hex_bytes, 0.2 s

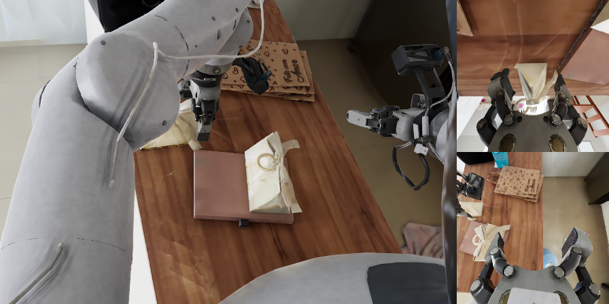R 367 537 513, -24 60 76, 96 1 29, 121. L 67 666 556, 0 100 0, 27 0 -96, 86. Camera 704, 15 80 58, 98 -19 0

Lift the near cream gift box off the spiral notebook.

80080080080080080000080180064380080080048C
